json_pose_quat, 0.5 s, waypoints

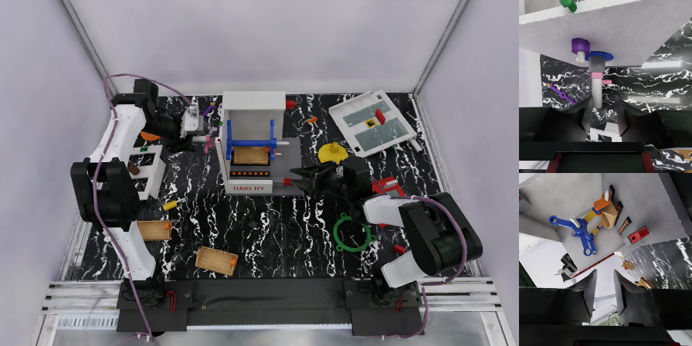R 309 -84 128, 60 71 -37, -51 -2 -86, 30. L 400 216 174, 16 -71 -68, -97 1 -23, 40. Camera -183 11 959, 52 1 -86, 0 -100 -1
{"right": {"position": [0.309, -0.084, 0.128], "rotation": [0.553, -0.709, 0.429, -0.090], "gripper": 0.030}, "left": {"position": [0.400, 0.216, 0.174], "rotation": [0.197, 0.614, -0.682, 0.346], "gripper": 0.040}}

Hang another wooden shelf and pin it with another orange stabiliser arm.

{"right": {"gripper": 0.031}, "left": {"position": [0.405, 0.217, 0.176], "rotation": [0.184, 0.610, -0.686, 0.351]}}
